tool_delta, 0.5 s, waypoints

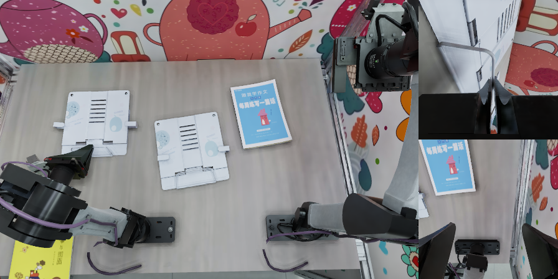R 302 491 304, -1 88 48, 100 0 2, 87. L -375 763 255, 5 41 91, -2 -91 41, 3. Camera 810, -1 94 35, 100 1 0

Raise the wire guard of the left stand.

R500500500 L503503500500501501523
